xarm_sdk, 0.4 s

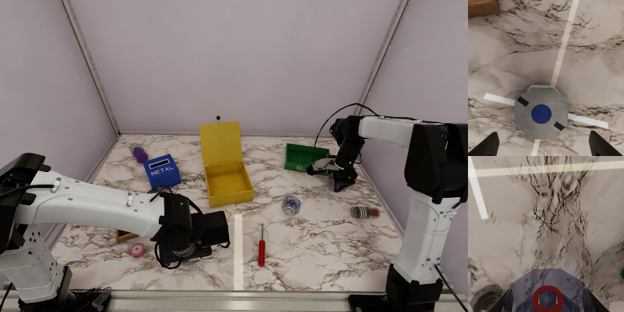R 373 -367 70, -2 1 -100, 100 -5 -2, 61. L 129 120 53, 32 8 -95, 26 -97 1, 78. Camera -163 4 643, 76 -1 -65, 0 -100 2
right.set_servo_cartesian([372.7, -367.0, 69.6, -179.0, -0.5, 87.2])
right.set_gripper_position(550)
left.set_servo_cartesian([129.1, 119.7, 52.7, 179.5, -19.1, 15.3])
left.set_gripper_position(704)

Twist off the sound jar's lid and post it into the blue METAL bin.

right.set_servo_cartesian([360.6, -313.2, 119.5, -169.2, -5.5, 67.6])
right.set_gripper_position(179)
left.set_servo_cartesian([127.8, 114.8, 65.0, 177.3, -20.8, 17.0])
left.set_gripper_position(701)
